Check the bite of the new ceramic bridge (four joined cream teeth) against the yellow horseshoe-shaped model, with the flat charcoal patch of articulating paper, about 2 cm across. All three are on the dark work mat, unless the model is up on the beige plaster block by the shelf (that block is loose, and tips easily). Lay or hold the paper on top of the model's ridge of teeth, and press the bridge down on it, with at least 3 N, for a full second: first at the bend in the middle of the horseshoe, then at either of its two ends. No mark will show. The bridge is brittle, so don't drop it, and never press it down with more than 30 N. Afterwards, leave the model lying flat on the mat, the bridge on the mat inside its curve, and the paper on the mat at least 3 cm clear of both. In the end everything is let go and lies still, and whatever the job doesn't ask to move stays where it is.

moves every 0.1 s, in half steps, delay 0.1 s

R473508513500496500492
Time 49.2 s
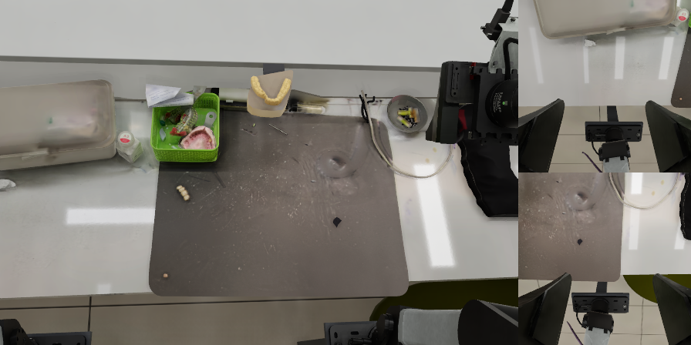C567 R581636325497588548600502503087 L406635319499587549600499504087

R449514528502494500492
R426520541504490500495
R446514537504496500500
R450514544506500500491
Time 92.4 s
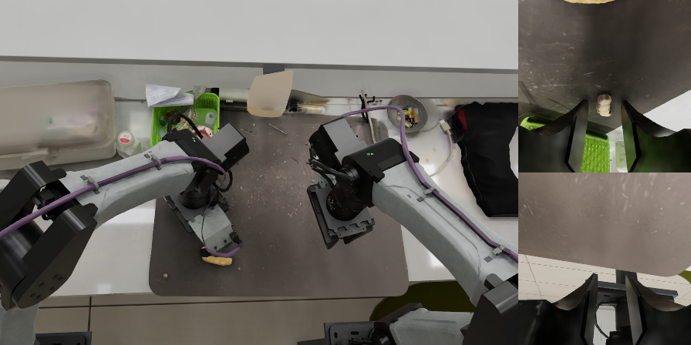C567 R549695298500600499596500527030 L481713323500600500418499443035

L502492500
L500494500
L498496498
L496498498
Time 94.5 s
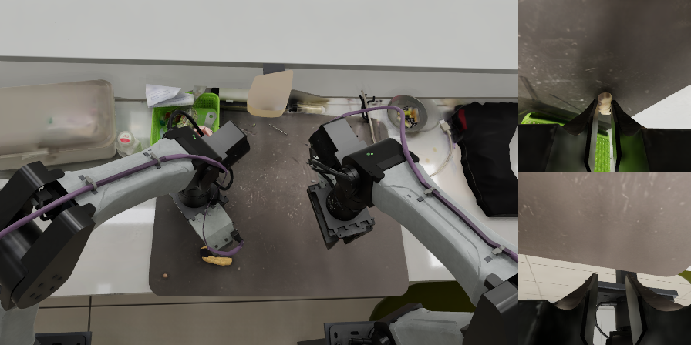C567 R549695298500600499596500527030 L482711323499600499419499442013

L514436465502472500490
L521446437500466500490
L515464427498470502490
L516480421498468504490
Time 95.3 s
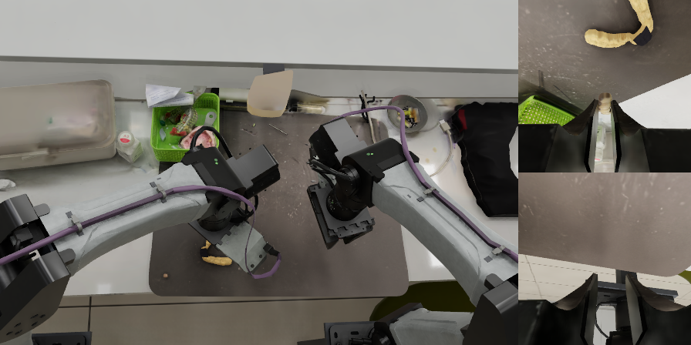C567 R549695298500600499596500527030 L490698307501600501436501423013

L501512442498470504490
L502512452498476504490
L502510460500480502490
L502508466500484502490
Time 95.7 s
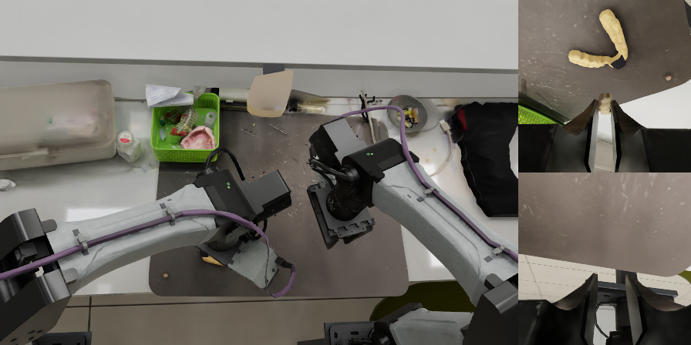C567 R549695298500600499596500527030 L491699299500600500446500416013

L499508476500488502490
L499514484500492500490
L497518488
L496524490
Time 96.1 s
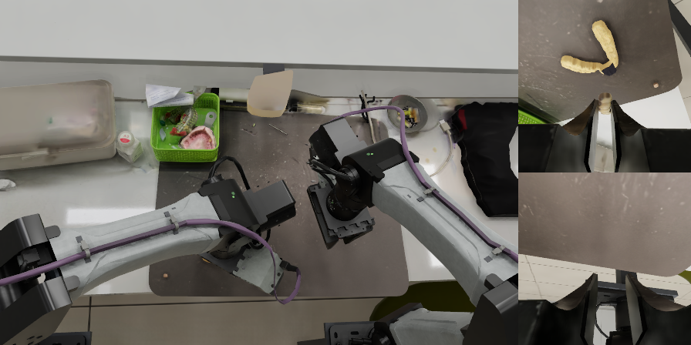C567 R549695298500600499596500527030 L492700296499600499452499412013

L504524490
L510524494
L514520497
L512516499
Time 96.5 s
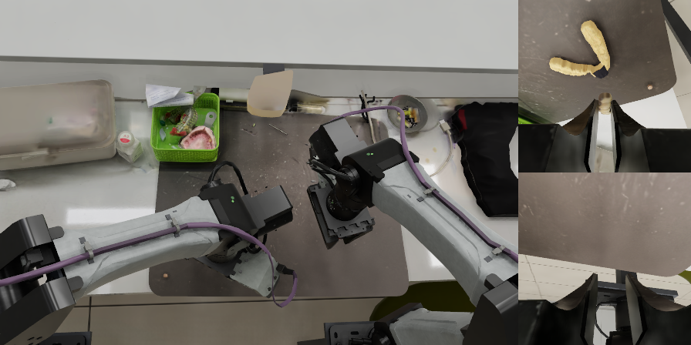C567 R549695298500600499596500527030 L490701295497600499453498412013

L512514499
L510514498
L510514498
L510514498
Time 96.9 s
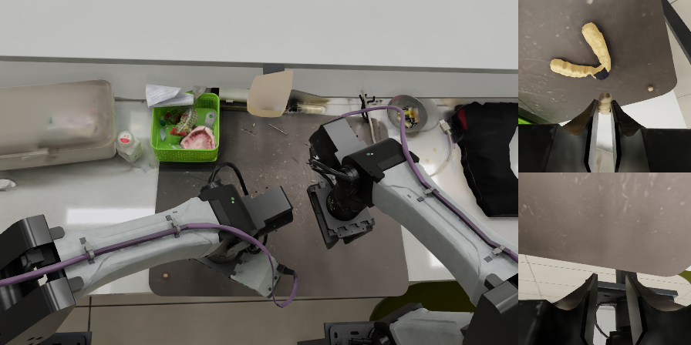C567 R549695298500600499596500527030 L491702294498600499453498412013

L510510498
L508506502
L504504502
hold
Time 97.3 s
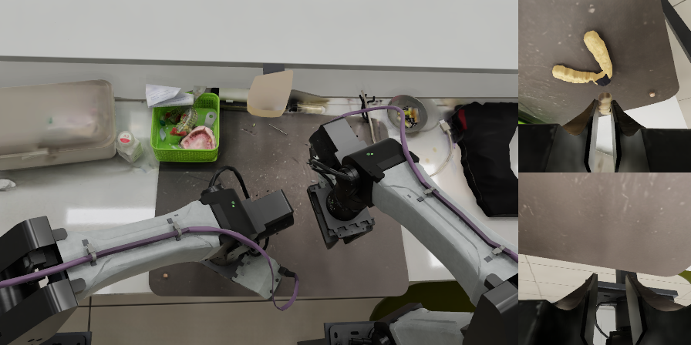C567 R549695298500600499596500527030 L492703294500600500452500412013

hold
hold
hold
L502506500500486502490
L504512500500474502490
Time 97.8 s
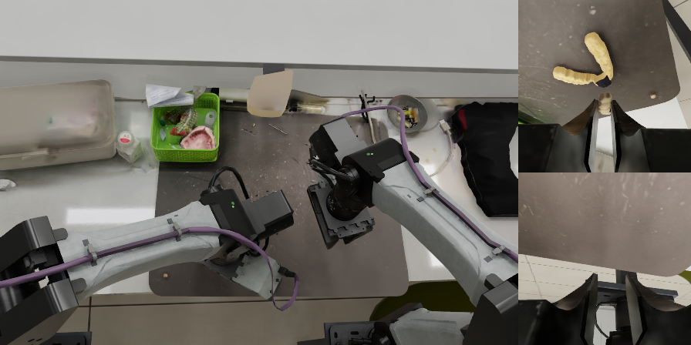C567 R549695298500600499596500527030 L492703294500600500453500412013

L506514500500468502490
L510520502500464502490
L512524505500462502490
L514528507500462502490
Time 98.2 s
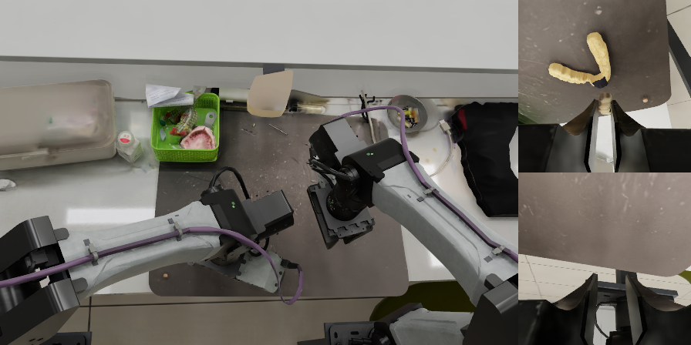C567 R549695298500600499596500527030 L492704293500600500465500406013

L514522509500472500490
L514516511500482500490
L512510511500490500490
L510510508500494500490
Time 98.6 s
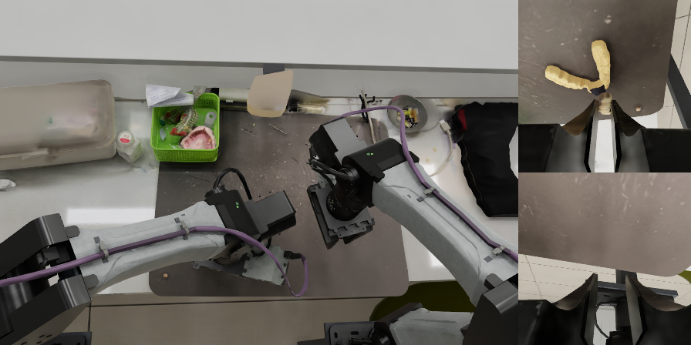C567 R549695298500600499596500527030 L492706293500600500476500403013

L510510508
L510512508
L508510508
L504506504
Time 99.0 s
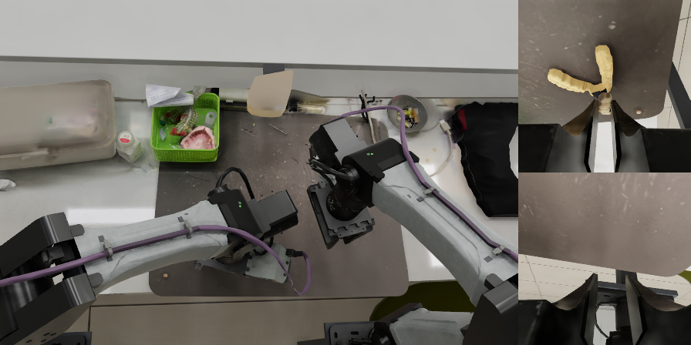C567 R549695298500600499596500527030 L493707293500600500478500402013

hold
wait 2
L500506502
L498514502
L498514502
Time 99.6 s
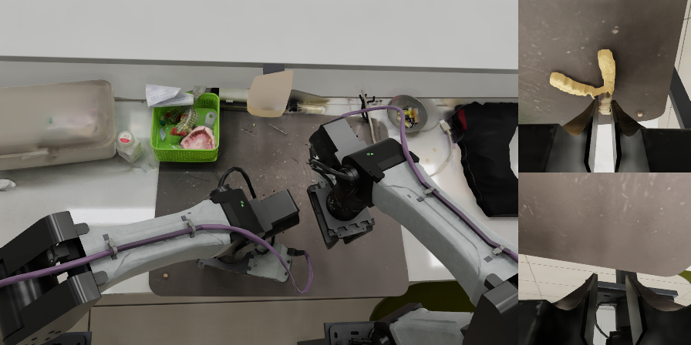C567 R549695298500600499596500527030 L494707294500600500478500402013

L496518500
L494522498
L492522496
L488526495
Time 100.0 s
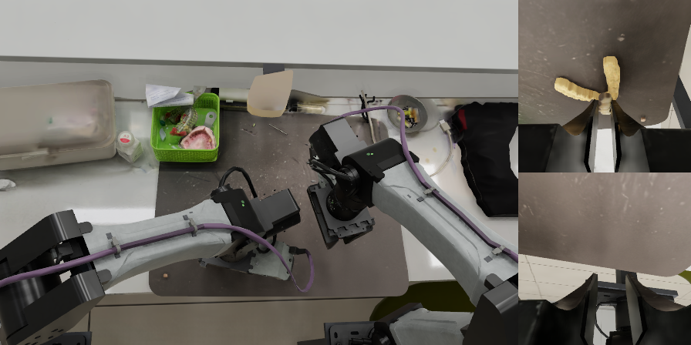C567 R549695298500600499596500527030 L495708295502600501478501402013

L488530493
L488532493
L486532493498500506490
L486532493498500506490
L486530493498500506490
L486530493498500506490
L486532493498500506490
L486530493498500506490
L486530493498500506490
L486530493498500506490
L486530493498500506490
L486530493498500506490
L486530493498500506490
L486530493498500506490
L486530493498500506490
L486530493498500506490
L486530493498500506490
L486530493498500506490
L486530493498500506490
L486530493498500506490
L486530493498500506490
L486530493498500506490
L486530493498500506490
L486520493498500506490
L486510493498500506490
L486500493498500506490
L486490493498500506490
L488482493
L488472493
L486460493498498504490
L486448493498494504490
L456440494498486504490
L428436493498476504490
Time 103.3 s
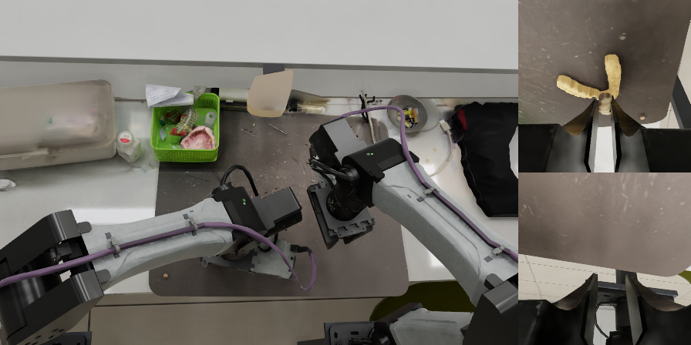C567 R549695298500600499596500527030 L495707295501600501480501402013

L418438492498476504490
L406440488498476504490
L403448483498476504490
L393454481498474506490
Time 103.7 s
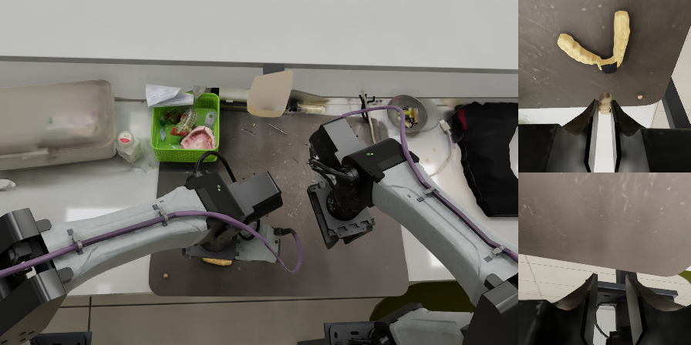C567 R549695298500600499596500527030 L486701296502600501493501400013

L391456481498470506490
L391458483498468504490
L395462483498468504490
L395468481498470504490
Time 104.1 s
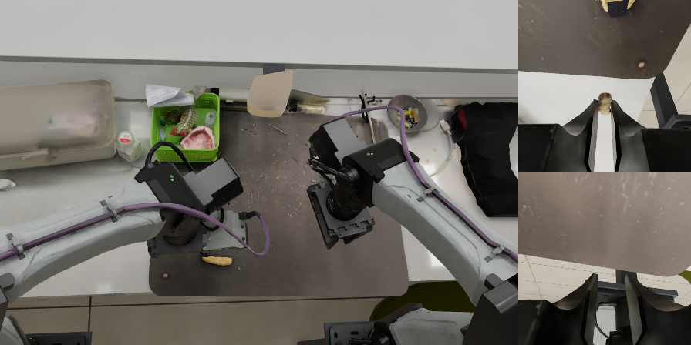C567 R549695298500600499596500527030 L472698296501600501509501400013

L395470479498472504490
L393474477498472504490
L393476479496474504490
L393480479496476504490
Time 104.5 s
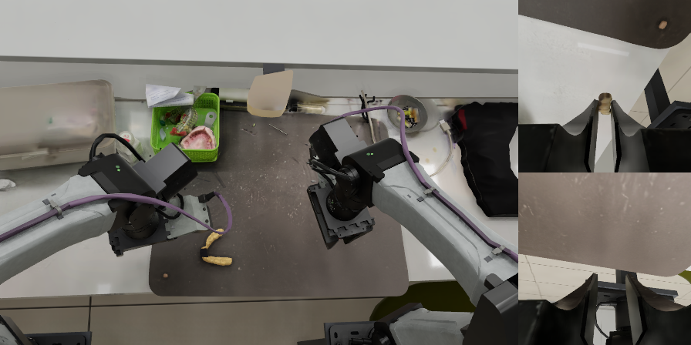C567 R549695298500600499596500527030 L457696297502600502526501404013

L395484477496478504490
L395488473496482504490
L397488473496484504490
L399490473496486504490
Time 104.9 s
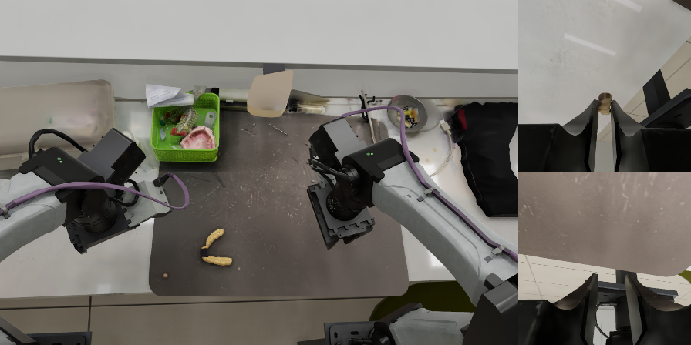C567 R549695298500600499596500527030 L442695297501600502543501410013

L399492473496488504490
L399494473496490504490
L403494473494490502490
L435492473494498502490
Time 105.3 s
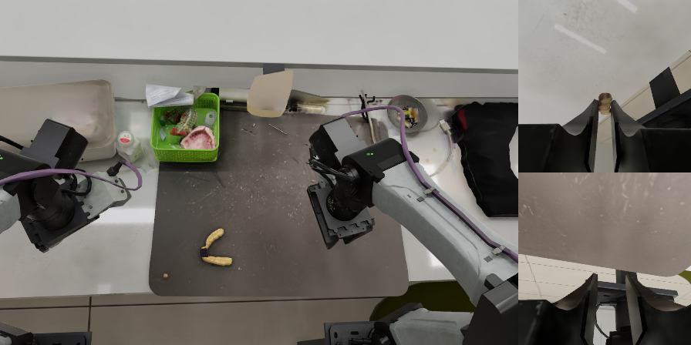C567 R549695298500600499596500527030 L426696297501600502556502417013

L467492472494506502490
L489490471494512502490
L495490470496512502490
L495490470496510502490
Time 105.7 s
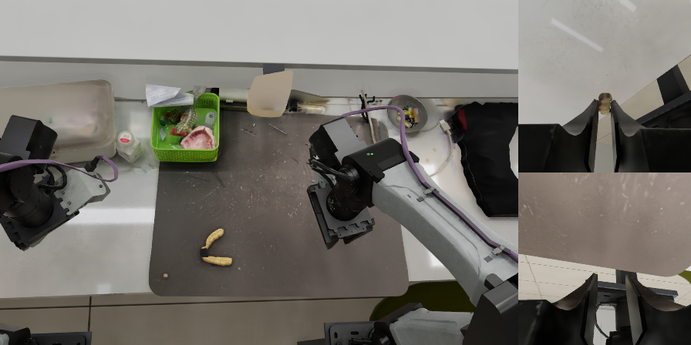C567 R549695298500600499596500527030 L420696298500600502559501419013

L495490470496508502490
L497490476496506502490
L499494482494504502490
R470498499 L499500488
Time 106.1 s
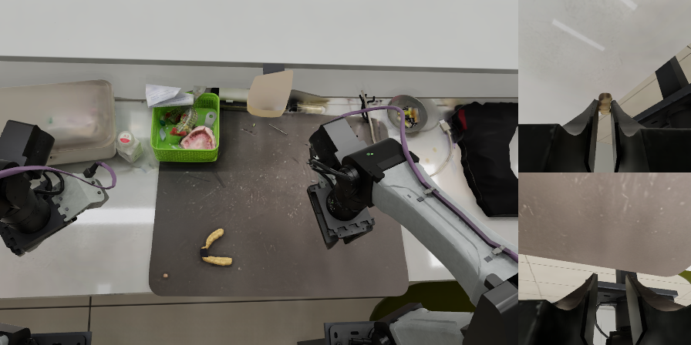C567 R549695298500600499596500527030 L420695295500600502557501418013

R440496499 L498500494
R414496500
R428492505
R428492505504508502500
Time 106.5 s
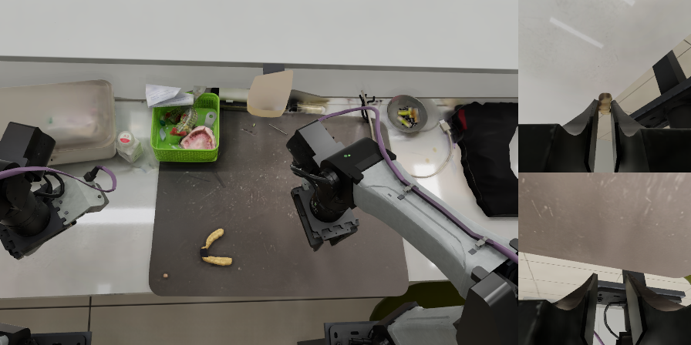C567 R540695297501600498595500531030 L420695294500600499556500417013

R422494504502510502500
R406496502502508502500
R426496502502506502500
R428498501502508502500
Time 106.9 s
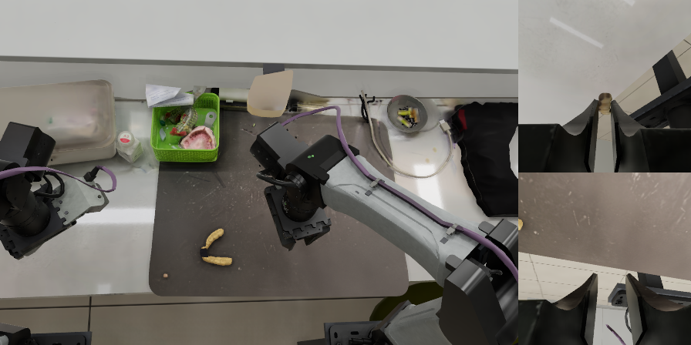C567 R530695297501600499596499530030 L420695294500600499556500417013

R422500502502508502500
R404502501502506502500
R426502500
R428504499502506502500
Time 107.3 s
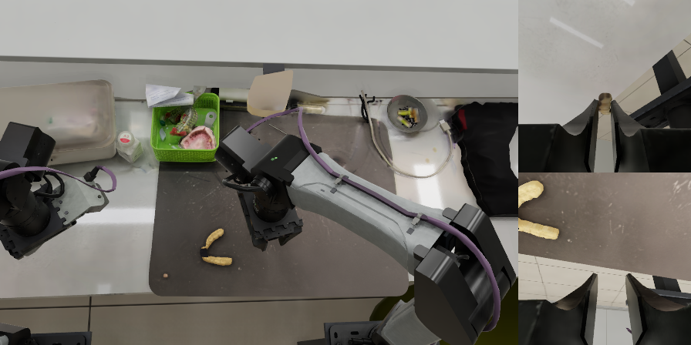C567 R519696297501600499596499529030 L420695294500600499556500417013

R424508500500508502500
R406514500500506502500
R426512496
R432512495
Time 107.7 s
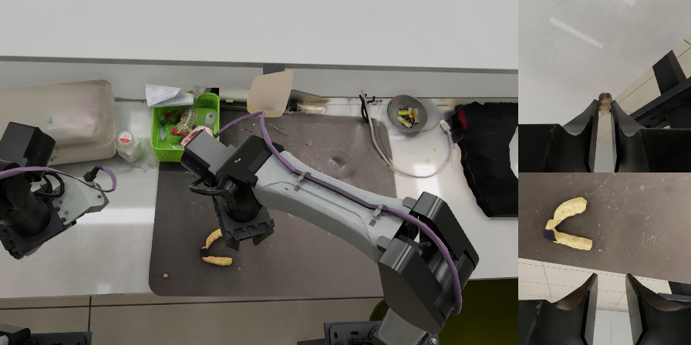C567 R506698297501600499596499528030 L420695294500600499556500417013

R436510497
R432512497
R440512493
R452510492
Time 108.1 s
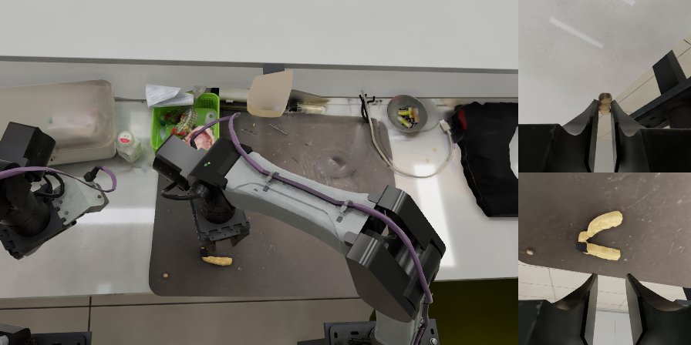C567 R498700297500600500596500527030 L420695294500600499556500417013

R462506494
R474510495
R480514493
R482516491
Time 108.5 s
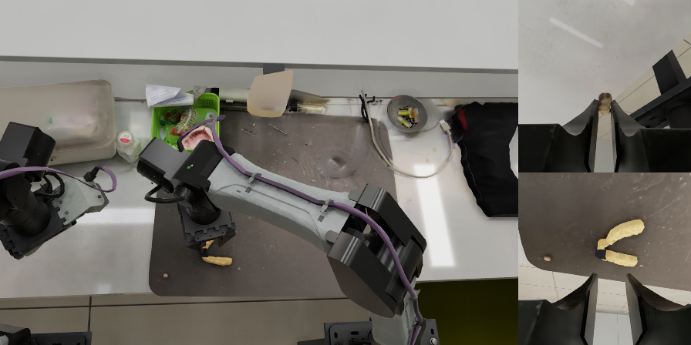C567 R493702297500600500597500526030 L420695294500600499556500417013

R480516493
R476516495
R474516497
R476512499
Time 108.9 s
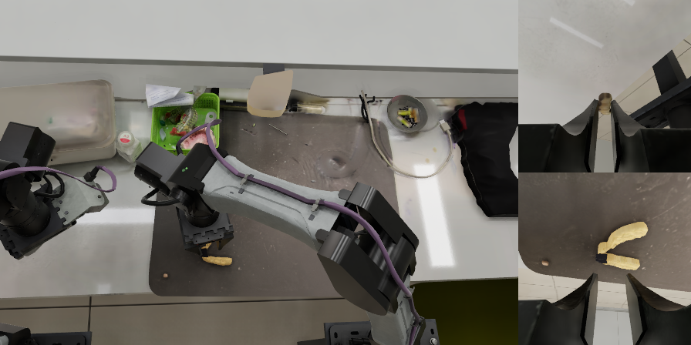C567 R493704296502600499597498526030 L420695294500600499556500417013

R476508499
R476504501
R476504501
R478504501
R478504501
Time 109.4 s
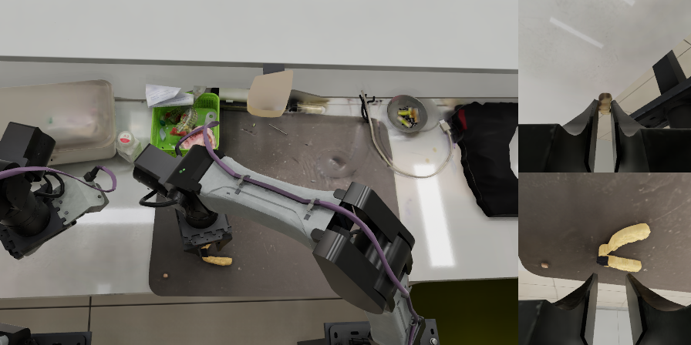C567 R492705296502600499597498525030 L420695294500600499556500417013

R482502501
R488502501
R494500502
hold
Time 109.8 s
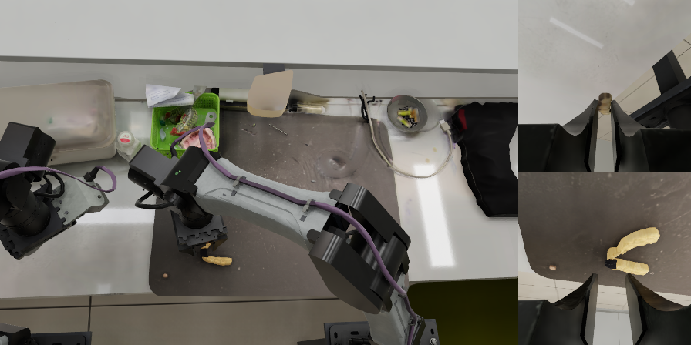C567 R490705296501600500597499526030 L420695294500600499556500417013

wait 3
R500506500
R500512500
R500514500
R502516500
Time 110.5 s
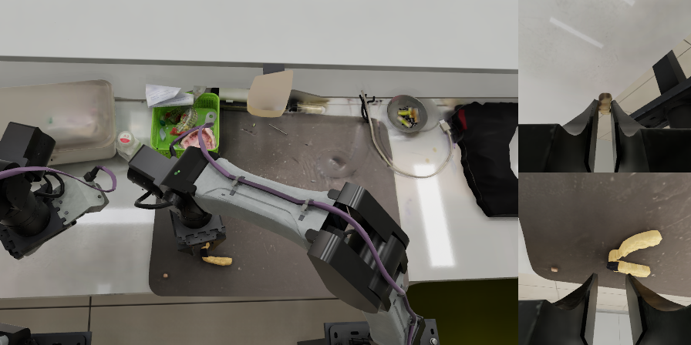C567 R489706297500600500597500525030 L420695294500600499556500417013

R504518498
R506516496
R508514494
R512512493
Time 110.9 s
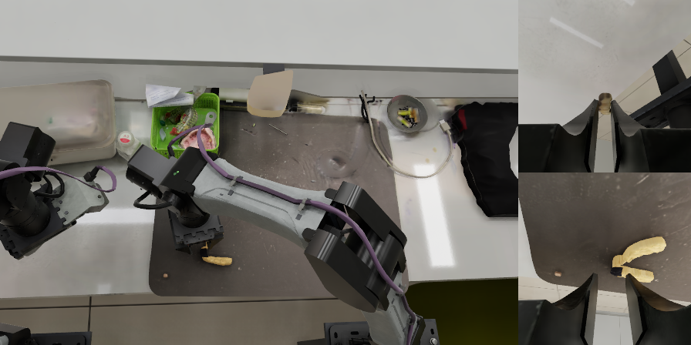C567 R488707297499600501597501525030 L420695294500600499556500417013

R512512493
R514512493
R514512493
R512510493
R508506494
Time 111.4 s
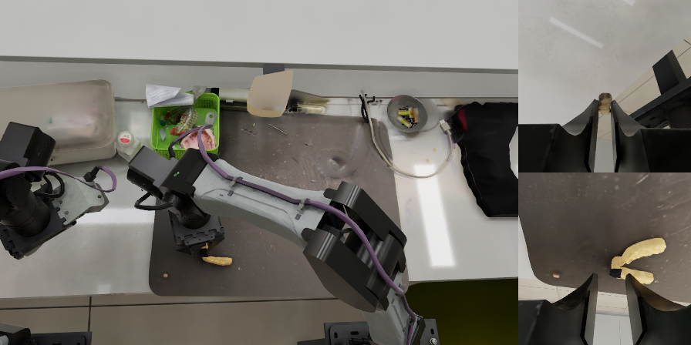C567 R489708297500600500597500525030 L420695294500600499556499417013

R504502498
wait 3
R502506500
R502512500
R500514500
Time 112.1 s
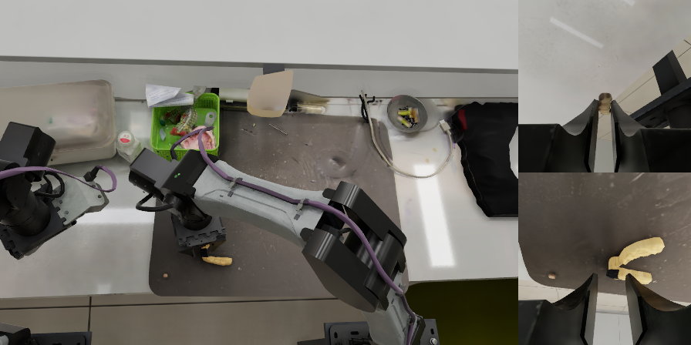C567 R490709296501600500597499525030 L420695294500600500556500417013

R498510502
R496504502
hold
hold
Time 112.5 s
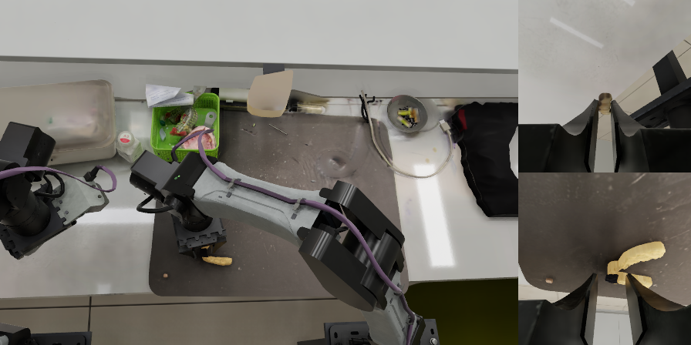C567 R490710296501600499597499525030 L420695294500600500556500417013

hold
hold
R500498500500500500494
R500500500500500500494
R500500500500500500488
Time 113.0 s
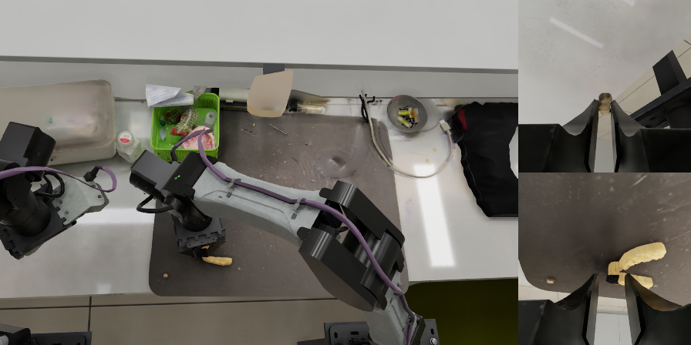C567 R490710296501600500597499525026 L420695294500600500556500417013

R500500500500500500488
R500500500500500500488
R500500500500500500491
R500500500500500500493
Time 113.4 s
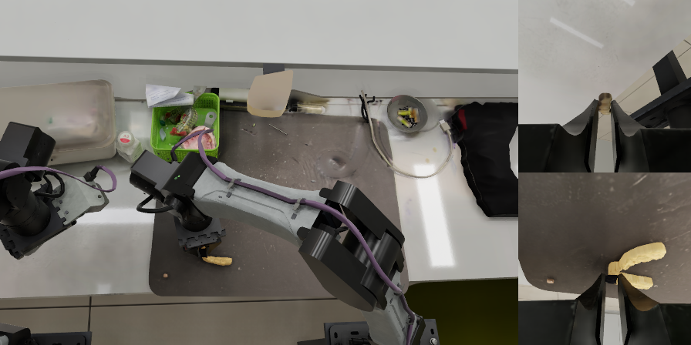C567 R490710296501600500597499525013 L420695294500600500556500417013

R500500500500500500495
R500500500500500500495
R500488500500500500504
R500478500
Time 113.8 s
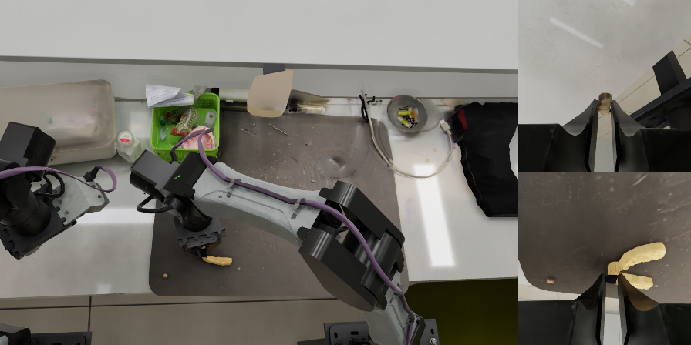C567 R490710296501600500597499525012 L420695294500600500556500417013

R500468500
R500460500500498500500
R500456500500482500500
R502458498500466500500
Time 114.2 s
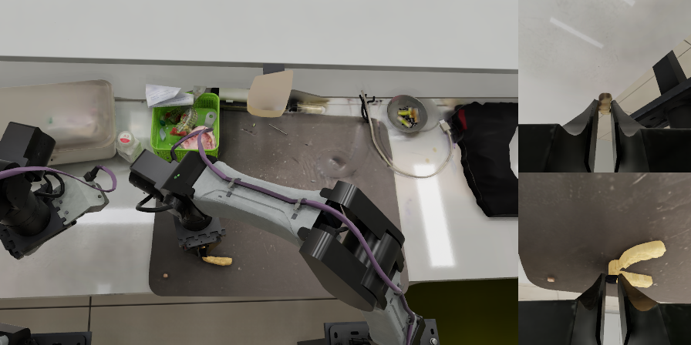C567 R489709297501600500597499526013 L420695294500600500556500417013

R508464496500452500500
R512470493500444498500
R516476491500442498500
R516476491500440500500
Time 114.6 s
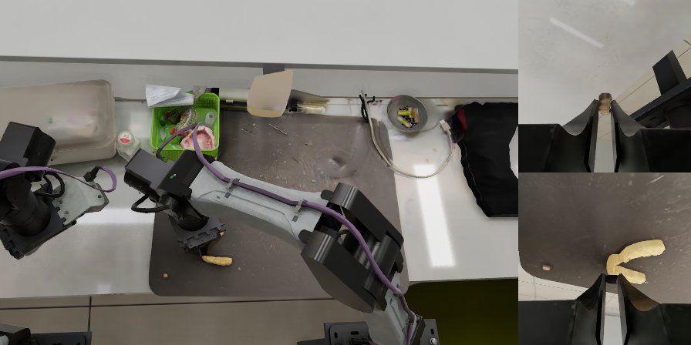C567 R490707296501600500590500544012 L420695294500600500556500417013

R518478493500440500500
R520480493500440500500
R524482491500438500500
R524482491500438500500
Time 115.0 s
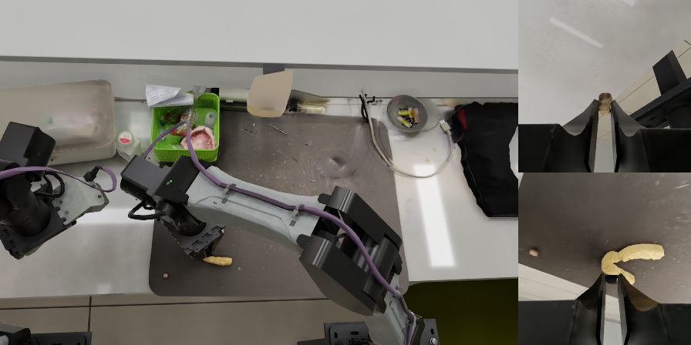C567 R491708295501600499575500566012 L420695294500600500556500417013

R520478493502438502500
R514474497504438506500
R510470496504440508500
R508468500506440510500
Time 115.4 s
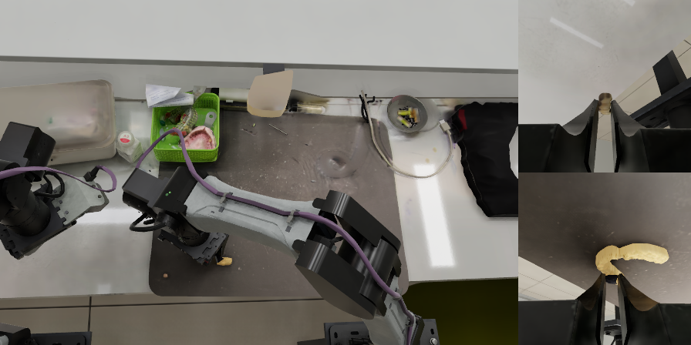C567 R496710293506600497553500585012 L420695294500600500556500417013

R504468502505440512500
R504470502505438512500
R502472504505438512500
R502474504503438512500
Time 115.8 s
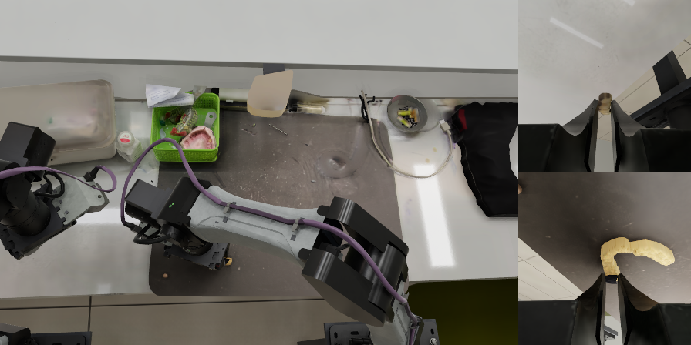C567 R498710291505600497528501596012 L420695294500600500556500417013

R498478506506454510500
R496484506506468510500
R494488506506480510500
R494494506504486510500
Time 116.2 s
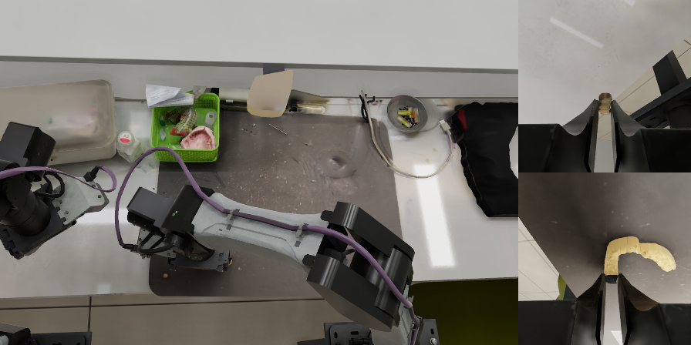C567 R499711291505600498508502600013 L420695294500600500556500417013

R494494504504490508500
R494492504504492508500
R496492504504494506500
R496492504504494506500
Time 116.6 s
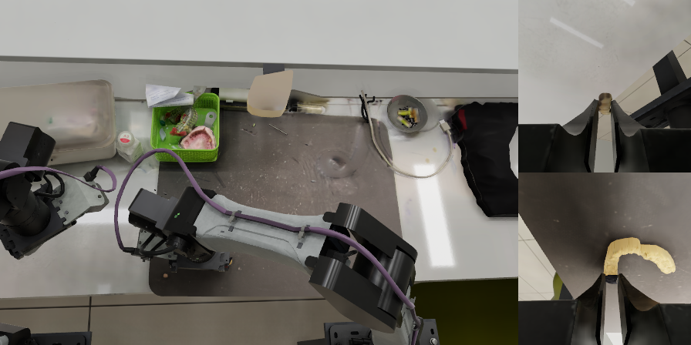C567 R499711291504600498505502600013 L420695294500600500556500417013

R496492504504494506500
R496492504504494506500
R496492504502496504500
R496492504
